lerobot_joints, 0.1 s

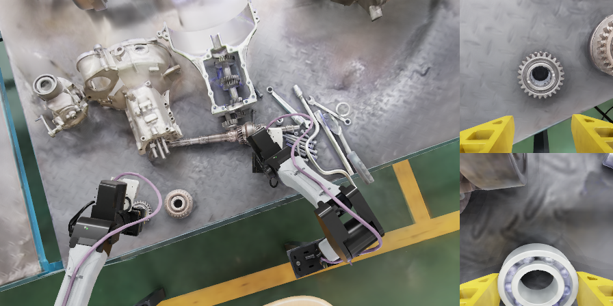R joints 15 97 49 -31 8 32, 302 -249 16, 22 -8 -97, -30 -95 1, 52. L joints -28 87 68 -58 0 0, 272 166 135, 19 -10 -98, -46 -89 0, 42. Camera 130 -64 1187, 20 -7 -98, -33 -94 0
{"right_j1.pos": 15.2, "right_j2.pos": 97.3, "right_j3.pos": 49.2, "right_j4.pos": -30.8, "right_j5.pos": 7.8, "right_j6.pos": 32.3, "right_grip.pos": 56, "left_j1.pos": -28.4, "left_j2.pos": 86.6, "left_j3.pos": 67.6, "left_j4.pos": -58.3, "left_j5.pos": -0.2, "left_j6.pos": -0.4, "left_grip.pos": 44}

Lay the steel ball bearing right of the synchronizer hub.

{"right_j1.pos": 16.0, "right_j2.pos": 95.6, "right_j3.pos": 51.3, "right_j4.pos": -34.8, "right_j5.pos": 7.5, "right_j6.pos": 33.2, "right_grip.pos": 43, "left_j1.pos": -28.4, "left_j2.pos": 86.6, "left_j3.pos": 67.6, "left_j4.pos": -58.3, "left_j5.pos": -0.2, "left_j6.pos": -0.4, "left_grip.pos": 44}
